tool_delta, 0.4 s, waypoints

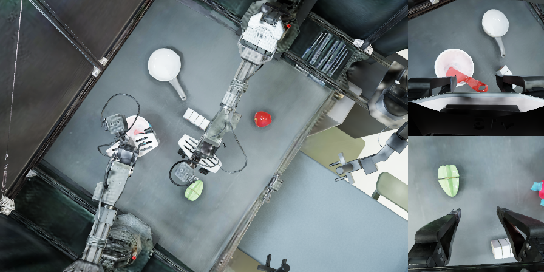R -36 1313 43, -29 91 -29, -77 -4 63, 61. L -192 1201 125, 7 85 52, 92 -26 31, 61. Camera 1417, 0 99 10, 100 0 0

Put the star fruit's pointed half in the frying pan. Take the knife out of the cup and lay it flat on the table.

R524445520504499495500 L506505495512479476500
